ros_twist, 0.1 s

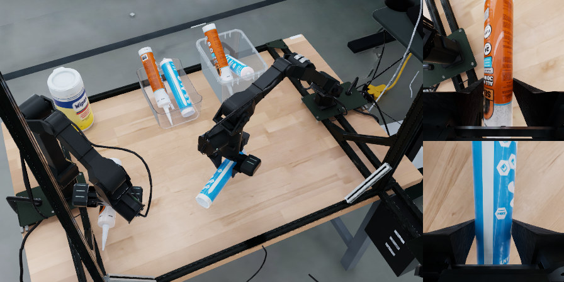R -161 2 84, -9 12 -99, 83 56 -1, 46. L -116 357 77, 37 3 -93, -36 -92 -18, 46. Camera -843 352 1225, 56 -25 -79, -40 -91 0

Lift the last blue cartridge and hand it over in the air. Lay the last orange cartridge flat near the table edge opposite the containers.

right_twist: {linear: {x: 0.009, y: 0.015, z: 0.003}, angular: {x: 0.34, y: -0.30, z: 0.17}}
right_gripper: {position: 0.032}
left_twist: {linear: {x: -0.076, y: -0.064, z: -0.032}, angular: {x: -0.11, y: 0.08, z: -0.22}}
left_gripper: {position: 0.032}
